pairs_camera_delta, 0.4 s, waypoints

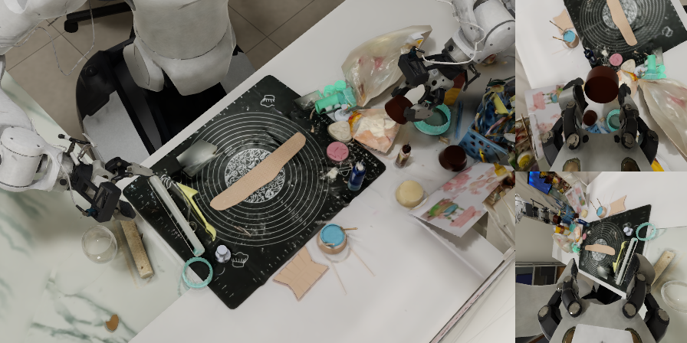R -226 44 1296, 86 27 42, -42 85 32, 91. L 322 -144 1441, -61 62 48, -35 -77 53, 58. Camera 1424, 0 -45 -89

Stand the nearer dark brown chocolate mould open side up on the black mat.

R: position x=+107 y=-48 z=+11 rotation rx=+21.0 ry=+8.4 rz=-9.7 grip=-1 | L: position x=-95 y=+15 z=-57 rotation rx=-9.9 ry=-24.5 rz=+7.3 grip=-41
